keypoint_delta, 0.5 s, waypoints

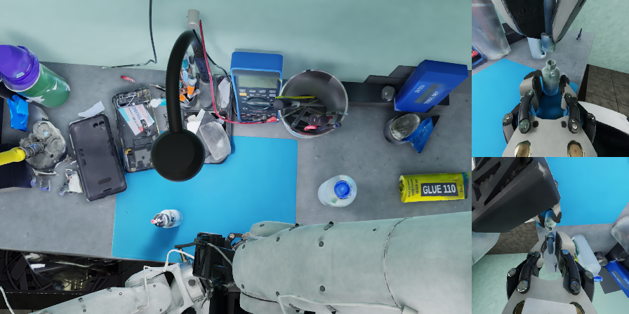R 20 775 -74, 0 100 0, 10 0 99, 16. L 19 855 -77, 91 9 40, 40 -2 -92, 31. Camera 890, -6 99 11, 100 6 0

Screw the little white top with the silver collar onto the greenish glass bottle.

R498506496497501509505501492 L500500500487500529513499471
